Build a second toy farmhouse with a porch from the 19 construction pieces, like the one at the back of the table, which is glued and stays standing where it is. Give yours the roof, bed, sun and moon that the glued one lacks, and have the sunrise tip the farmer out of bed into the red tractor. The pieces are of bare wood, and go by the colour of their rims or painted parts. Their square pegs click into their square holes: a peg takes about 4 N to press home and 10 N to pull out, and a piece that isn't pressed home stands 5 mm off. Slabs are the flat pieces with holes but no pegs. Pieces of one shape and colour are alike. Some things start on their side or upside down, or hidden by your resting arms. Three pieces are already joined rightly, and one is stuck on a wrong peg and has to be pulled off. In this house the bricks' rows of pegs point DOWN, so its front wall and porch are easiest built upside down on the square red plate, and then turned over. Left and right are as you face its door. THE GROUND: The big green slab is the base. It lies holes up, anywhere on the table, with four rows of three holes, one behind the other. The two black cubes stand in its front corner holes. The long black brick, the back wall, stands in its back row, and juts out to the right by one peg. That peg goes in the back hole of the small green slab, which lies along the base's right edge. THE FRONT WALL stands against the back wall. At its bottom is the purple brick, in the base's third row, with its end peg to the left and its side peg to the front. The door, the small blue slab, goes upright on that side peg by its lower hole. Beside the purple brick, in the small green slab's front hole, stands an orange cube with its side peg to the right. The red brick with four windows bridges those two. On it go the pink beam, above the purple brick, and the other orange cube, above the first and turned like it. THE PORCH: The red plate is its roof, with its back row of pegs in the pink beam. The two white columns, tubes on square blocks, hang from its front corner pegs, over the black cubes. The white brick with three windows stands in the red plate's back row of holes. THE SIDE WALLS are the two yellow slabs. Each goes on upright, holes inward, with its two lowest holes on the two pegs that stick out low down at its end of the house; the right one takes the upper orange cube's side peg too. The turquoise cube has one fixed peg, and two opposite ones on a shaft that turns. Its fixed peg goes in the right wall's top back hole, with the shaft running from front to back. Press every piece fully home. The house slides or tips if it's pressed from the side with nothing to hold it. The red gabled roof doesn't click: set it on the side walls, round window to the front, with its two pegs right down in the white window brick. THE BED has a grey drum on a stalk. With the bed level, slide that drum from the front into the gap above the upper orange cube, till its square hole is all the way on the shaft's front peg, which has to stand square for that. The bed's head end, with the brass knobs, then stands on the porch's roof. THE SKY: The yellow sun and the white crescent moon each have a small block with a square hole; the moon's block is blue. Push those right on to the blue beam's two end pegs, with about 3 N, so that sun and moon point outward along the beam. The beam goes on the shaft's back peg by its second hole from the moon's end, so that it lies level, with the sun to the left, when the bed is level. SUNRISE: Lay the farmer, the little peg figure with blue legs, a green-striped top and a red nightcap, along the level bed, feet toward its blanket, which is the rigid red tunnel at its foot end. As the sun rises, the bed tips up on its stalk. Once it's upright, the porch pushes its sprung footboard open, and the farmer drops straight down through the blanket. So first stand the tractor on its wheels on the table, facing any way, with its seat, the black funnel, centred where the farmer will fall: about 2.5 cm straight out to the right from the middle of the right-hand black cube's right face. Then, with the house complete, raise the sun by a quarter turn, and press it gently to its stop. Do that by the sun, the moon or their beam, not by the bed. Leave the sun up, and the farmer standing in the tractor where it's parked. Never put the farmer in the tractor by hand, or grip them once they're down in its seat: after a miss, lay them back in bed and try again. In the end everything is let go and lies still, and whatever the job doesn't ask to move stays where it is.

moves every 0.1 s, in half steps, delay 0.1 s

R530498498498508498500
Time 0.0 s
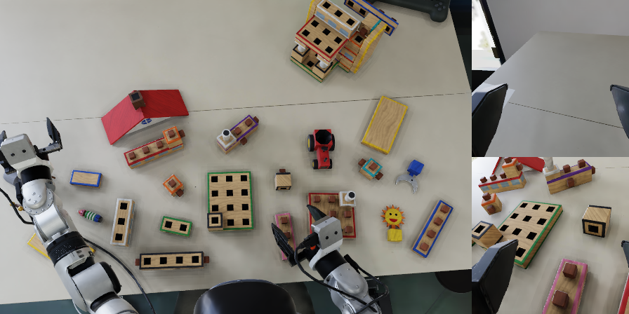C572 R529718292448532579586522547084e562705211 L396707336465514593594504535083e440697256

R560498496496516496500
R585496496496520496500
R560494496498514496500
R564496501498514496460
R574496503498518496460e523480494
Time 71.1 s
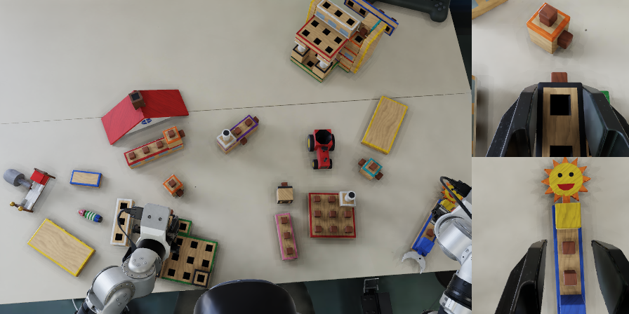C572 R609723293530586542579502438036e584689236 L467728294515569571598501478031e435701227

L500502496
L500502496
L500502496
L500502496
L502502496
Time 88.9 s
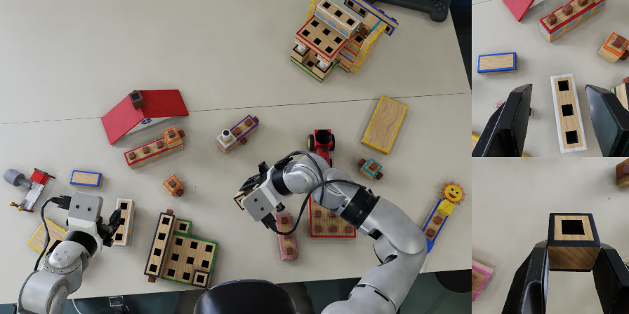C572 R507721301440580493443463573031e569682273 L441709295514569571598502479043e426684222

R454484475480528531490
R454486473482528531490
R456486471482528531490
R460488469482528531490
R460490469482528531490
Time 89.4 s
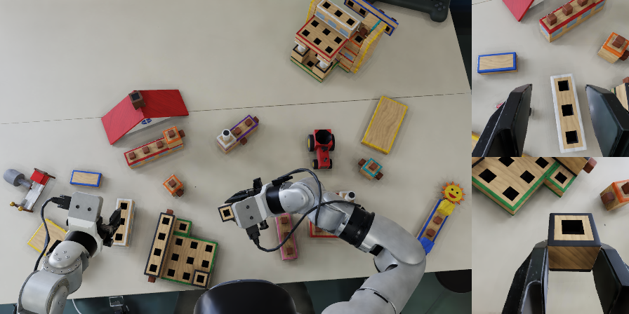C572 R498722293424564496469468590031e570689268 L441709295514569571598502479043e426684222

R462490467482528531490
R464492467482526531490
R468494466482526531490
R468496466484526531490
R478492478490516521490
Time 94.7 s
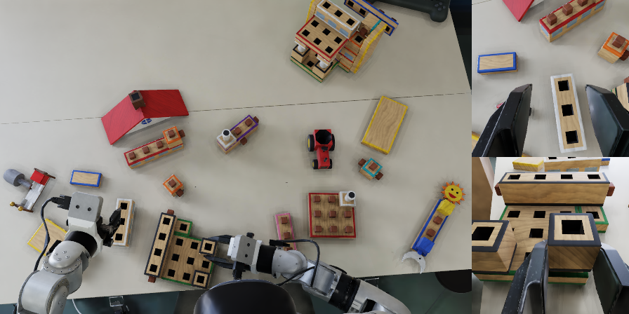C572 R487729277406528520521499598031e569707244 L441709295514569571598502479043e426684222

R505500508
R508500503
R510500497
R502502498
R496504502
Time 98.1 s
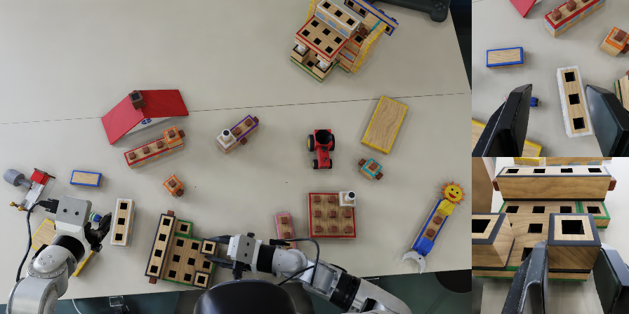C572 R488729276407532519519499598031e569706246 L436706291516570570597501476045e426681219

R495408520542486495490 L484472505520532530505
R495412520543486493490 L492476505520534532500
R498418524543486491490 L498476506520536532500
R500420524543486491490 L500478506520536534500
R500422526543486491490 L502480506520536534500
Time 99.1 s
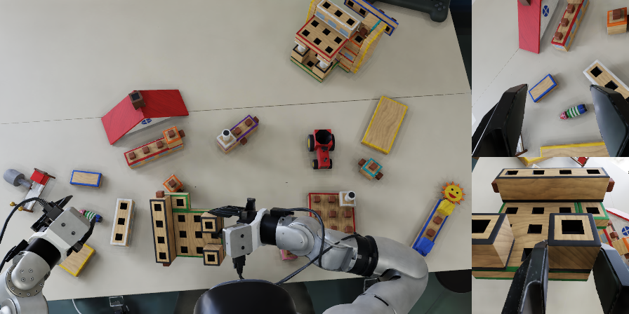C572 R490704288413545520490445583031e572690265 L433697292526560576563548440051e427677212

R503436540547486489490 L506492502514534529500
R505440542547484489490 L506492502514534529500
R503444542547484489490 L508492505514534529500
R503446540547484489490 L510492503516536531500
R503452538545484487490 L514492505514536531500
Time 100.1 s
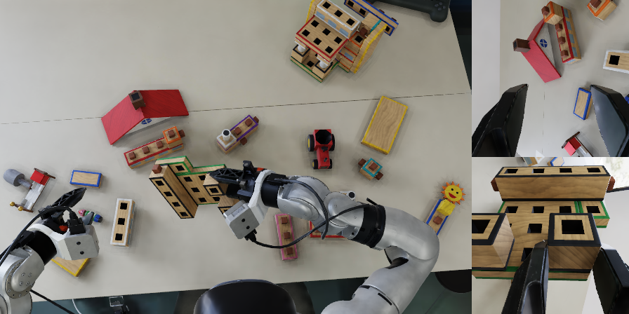C572 R493692303420552529460417539031e572677273 L437694294539557572505577436051e426677216

R506472531547482485490 L520494505514536529500
R504474528547484485490 L520496505514536527500
R502478524547484485490 L520496505514534527500
R500480522547484485490 L522496506514534527500
R499478516535488493490 L522496506514534527500
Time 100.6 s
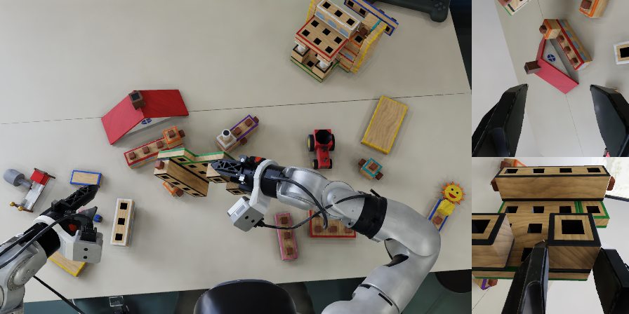C572 R494691308423554535446417510031e571674274 L441692295545558568472581449051e425675221

R499476510522494498490 L522496506514534527500
R498474506514496503490 L524498506512534527500
R498472506512498505490 L524500506512534527500
R496470504510496505490 L524502506512534527500e498494532
R496472504508498505490 L524504506512534527500e500496532
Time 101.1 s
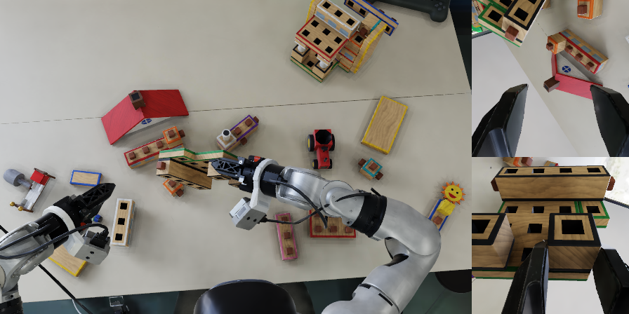C572 R495692309424554537442419500031e571674274 L447691297550561562441576472051e424672228

R496476504508498505490 L526502506512534527500
R500484504 L526510504508534529500
R500490504 L526506506510534529500
R500494502 L526508504510532529500
L532510506510532527500
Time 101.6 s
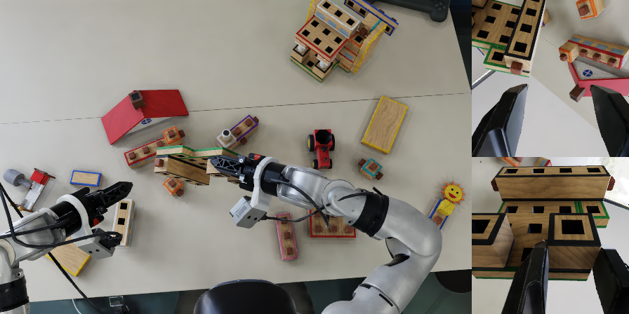C572 R494689309423551538444418497031e571673274 L453690299551565555422563499051e424671236

L541512509510532527500
L549510510505522516500
L550516508499510510500
L544512507
L542502507
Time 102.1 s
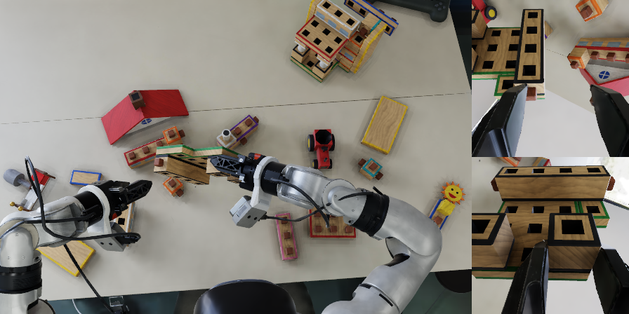C572 R494689310423551538444417497031e571673274 L460692302550570552415552511051e425672242

L536498507
L530496506
L526496504
L526496504
L526494504
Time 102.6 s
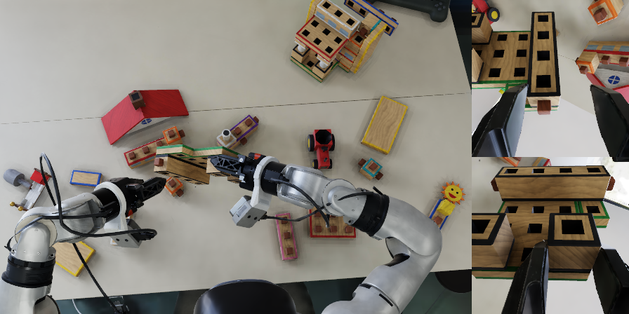C572 R494689310423551538444417497031e571673274 L465693303549570552415552511051e425673244

L526494504
L520494501
L514494501
L510494499
L508492499
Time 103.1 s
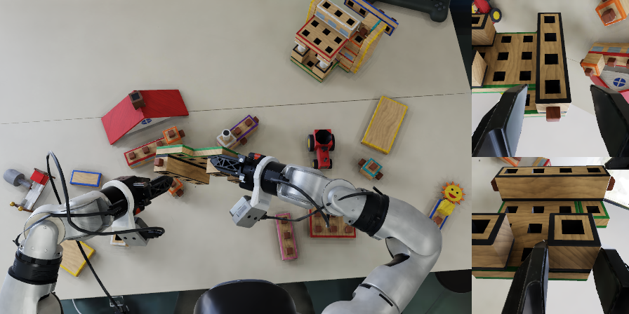C572 R494689310423551538444417497031e571673274 L468694304549570552415552511051e426673245

L508492499
L508492501
L506492500
L504496500
hold
hold
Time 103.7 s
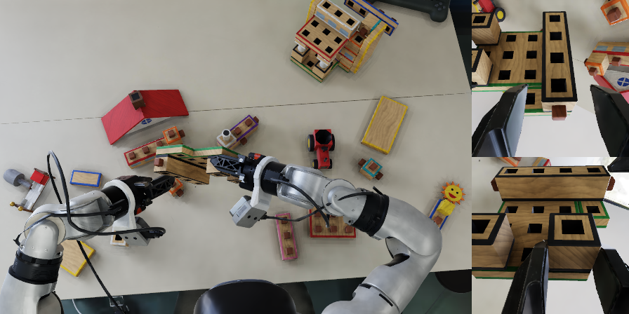C572 R494689310423551538444417497031e571673274 L469693304551569552416553512051e426674246

L511514509498500496500
L519526515498500494500
L515526517
L507524519
L507522519
L509520519
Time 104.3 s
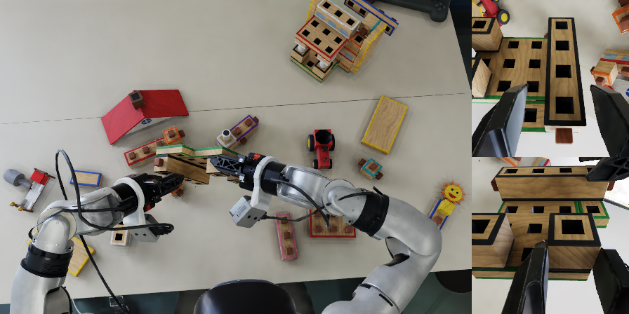C572 R494689310423551538444417497031e571673274 L474697306554568550418556513051e427678248

L505516514
L501516514
L501514514
L499510512
L501508510
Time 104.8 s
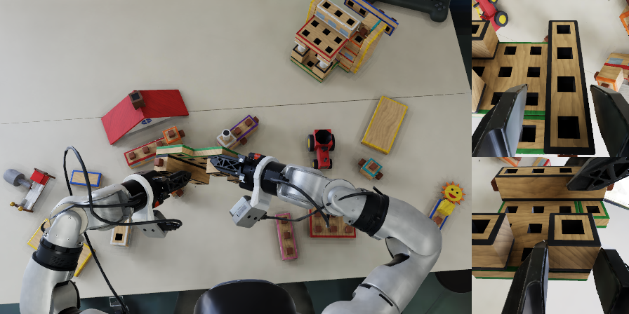C572 R494689310423551538444417497031e571673274 L476700308554568550418556513051e429681251

L501510512
L501508510
L495504508502498502466
L496500504502498502466
L498500504502498500479
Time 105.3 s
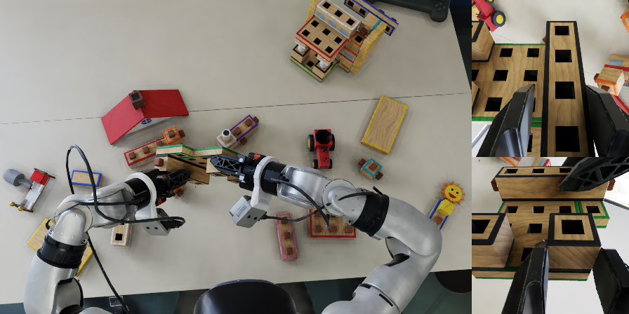C572 R494688310423551539444417497031e571673274 L476702309552568551417555511031e429682252

L500498502502500500487
L500498502502500500487
L500498502502500500487
hold
hold
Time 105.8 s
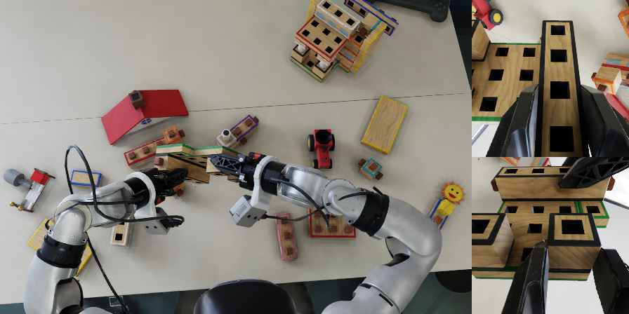C572 R494688310423551539444417496031e571673274 L476702310553568551417555512031e429682252

hold
hold
R500502498498500500514
R500502498498500500514
R500502498498500500510
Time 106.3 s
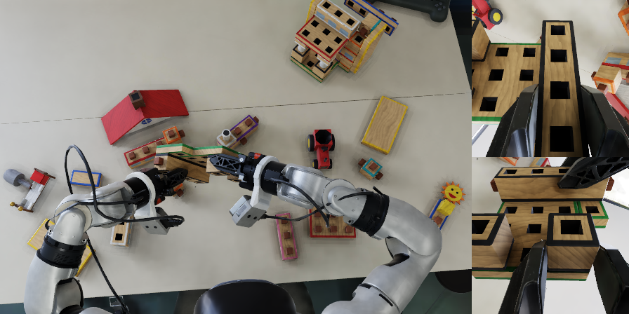C572 R494688310423550539444417496038e571673274 L475702310552568551417555512031e429682252

hold
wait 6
R517492493
R531482486
R542474479
R540472473
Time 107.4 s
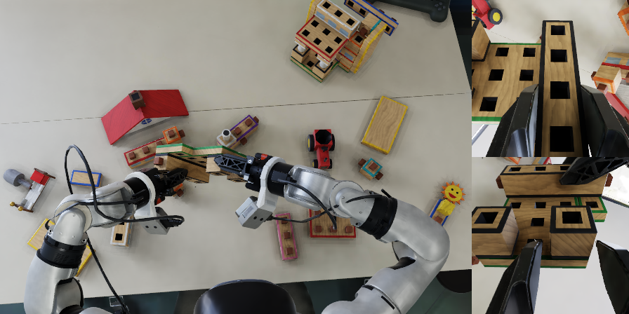C572 R499686308423551539444417497044e575671270 L475702310552568551417555512031e429682252

R553484482
R569496493
R576502498
R554500500
R548510508
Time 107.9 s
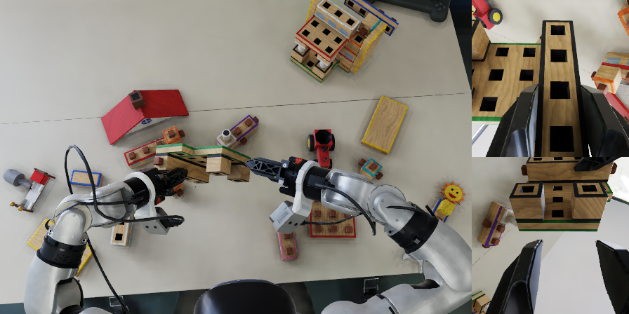C572 R512684307424551539443418497044e581666261 L475702310552568551417555512031e429682252

R555522520
R574534532
R557526522
R557532522 L504496500494494494490
R560538527498500496500 L506494498487490487490
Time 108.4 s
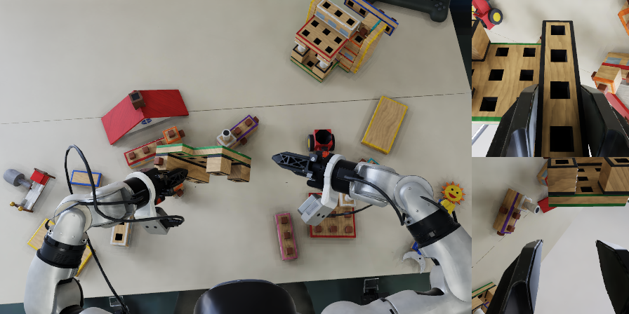C572 R523688311422550538445417496044e583666258 L476702310552568551417555511031e429682252

R572548533 L510490499483486483490
R555540522 L508496497487490489490
R531524510 L510494499483484487490
R514510501 L516494497477480482490
R504506498 L524494496474476476490
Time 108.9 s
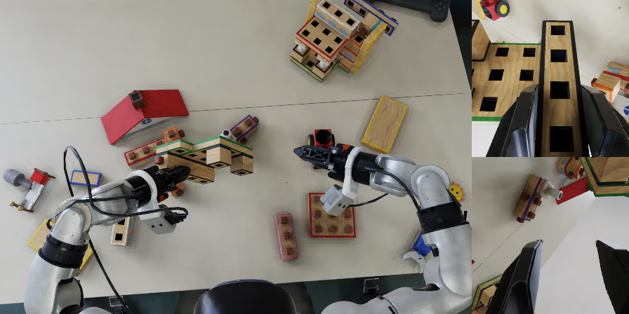C572 R532694315423551538443418496044e582669260 L478700309554568549424565494031e430682252

R504504498 L529496494472476474490
R502504498 L533498492472476474490
R502504498 L531504492472476474490
R502502498 L533508490472476474490
L535510491472476476490
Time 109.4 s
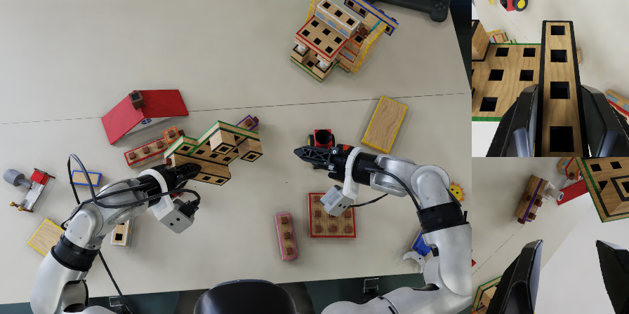C572 R533695315423551538443418496044e582669260 L484699308559566546442575467031e431685253

L539512491472476476490
L539516491472476476490
L539520491472476476490
L539520491472476478490
L541522491474476478490
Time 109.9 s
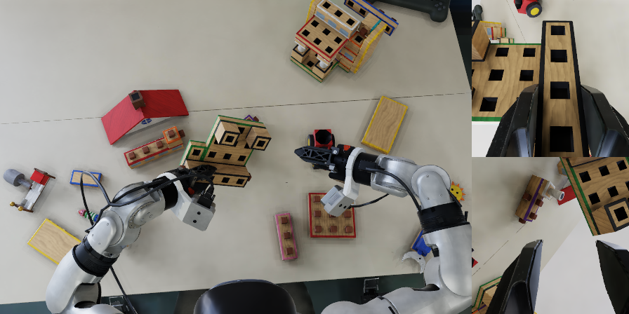C572 R533695315423551538443418496044e582669260 L492701307563564544464574443031e435690254

L541524491474476478490
L541526491474476478490
L538524495476474478490
L538526495476474478490
L538528495475474480490
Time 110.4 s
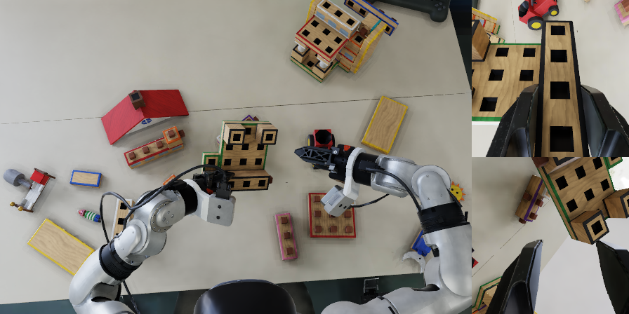C572 R533695315423551538443418497044e582669260 L502706305568560542494562421031e442698256

L539528493477476480490
L539528493477476480490
L539530493478476478490
L536528495480476478490
L534528495480476478490
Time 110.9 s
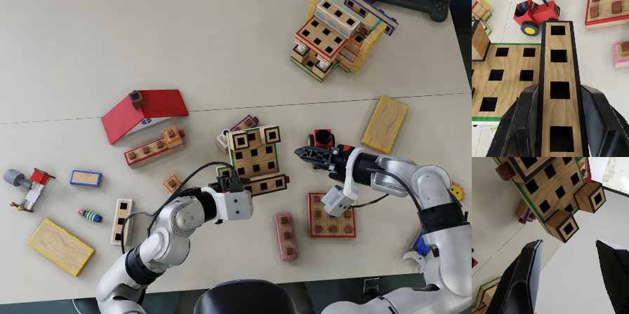C572 R533695315423551538443418497044e582669260 L510712304571557542517544412031e451705256

L532530496479476480490
L533530494477478480490
L530530496479480480490
L520520497487486487490
L516516497489488487490
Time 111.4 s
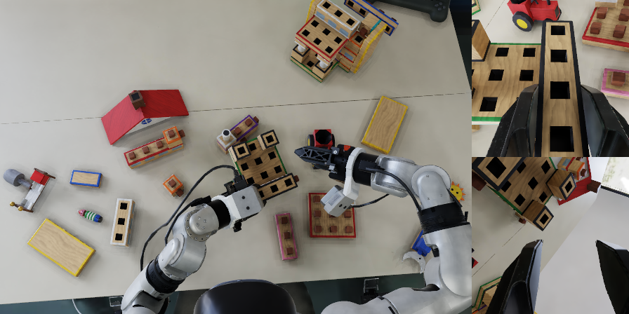C572 R533695315423551538443418497044e582669260 L515718303571554545540522411031e460711251

L518514495489490487490
L523514494489490487490
L519510493495494492490
L519508493495496492490
L519508493493494489490
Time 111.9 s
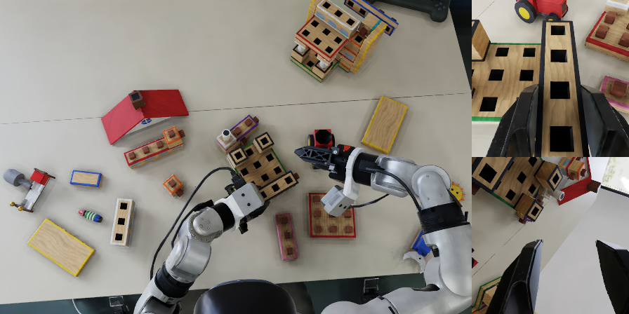C572 R533695315423551538443418497044e582669260 L517723303570553548552509415031e465714247

L523508492491494485490
L521510491491494487490
L519504491497498492490
L519496491
L519492491504506498490
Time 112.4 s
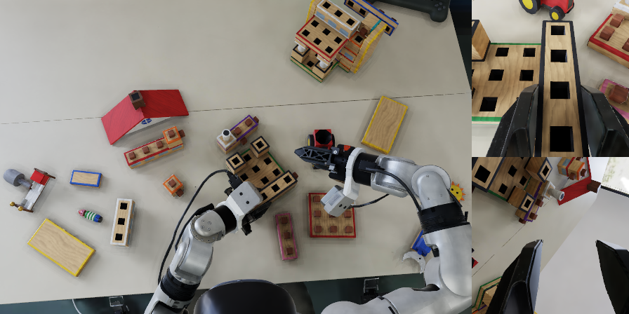C572 R533695315423551538443418497044e582669260 L517726303570552550559498419031e468715244

L519490491504508498490
L519490491504508498490
L519490491506508498490
L517492491506506498490
L512492495504504498490
L506496496
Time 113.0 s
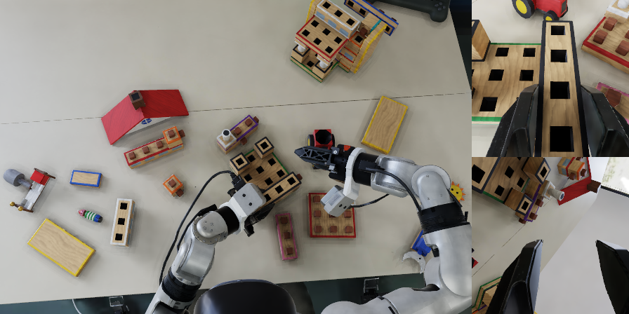C572 R533695315423551538443418497044e582669260 L519725302572550549557499418031e469715244

hold
hold
hold
hold
hold
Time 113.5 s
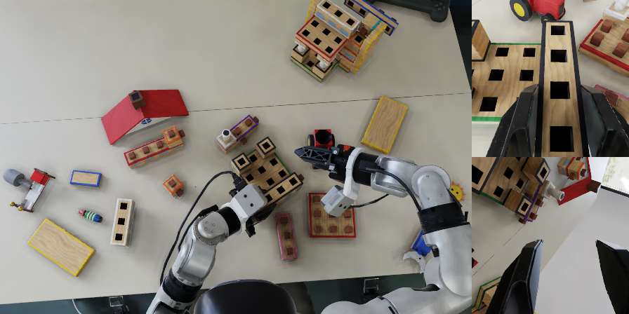C572 R533695315423551538443418497044e582669260 L520724302572550549556499417031e469715244

hold
L500506500
L502512500502502498490
L504516502
L502516502
L498516502
L498510502
L498508502
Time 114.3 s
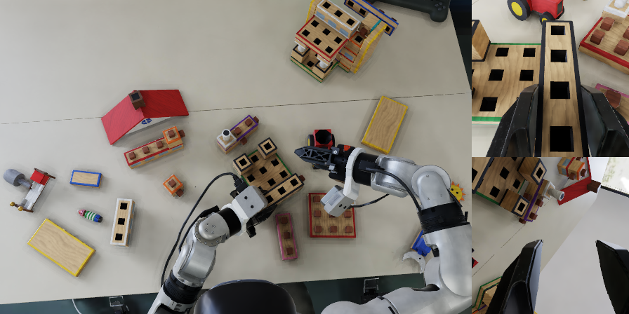C572 R533695315423551538443418497044e582669260 L520726302573548549556500417031e469716242

L498506500
L498506500
L498506500
L500504500
hold
hold
